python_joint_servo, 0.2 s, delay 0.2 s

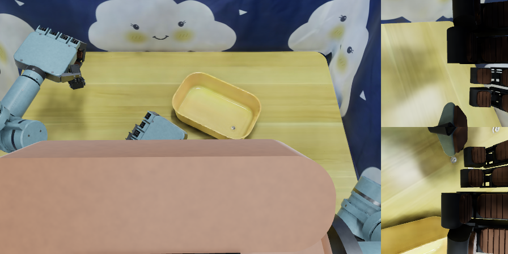R joints 130 -94 -152 -71 -13 9 19, 344 81 50, 28 -14 -95, -84 -52 -17, 7, tips -70 -82 99, -69 -100 105, -45 -104 99, -14 -82 62, 5 -92 52. L joints -31 106 -117 120 -13 -88 31, 508 274 167, 2 15 -99, 100 9 4, 21, tips -72 82 101, -70 109 105, -48 122 106, -12 82 60, 8 91 52. Camera 8 -14 846, 44 -2 -90, -1 -100 1
right.servo_j([2.261, -1.648, -2.657, -1.243, -0.227, 0.164, 0.330])
right.gripper.move(0.007)
right.move_thumb(-0.070, -0.082, 0.099)
right.move_index(-0.069, -0.100, 0.105)
right.move_middle(-0.045, -0.104, 0.099)
right.move_ring(-0.014, -0.082, 0.062)
right.move_little(0.005, -0.092, 0.052)
left.servo_j([-0.546, 1.847, -2.042, 2.102, -0.231, -1.529, 0.534])
left.gripper.move(0.021)
left.move_thumb(-0.072, 0.082, 0.101)
left.move_index(-0.070, 0.109, 0.105)
left.move_middle(-0.048, 0.122, 0.106)
left.move_ring(-0.012, 0.082, 0.060)
left.move_little(0.008, 0.091, 0.052)

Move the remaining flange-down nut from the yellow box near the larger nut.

right.servo_j([2.247, -1.658, -2.665, -1.182, -0.259, 0.074, 0.339])
right.move_thumb(-0.070, -0.081, 0.099)
right.move_index(-0.069, -0.101, 0.105)
left.move_thumb(-0.072, 0.082, 0.100)
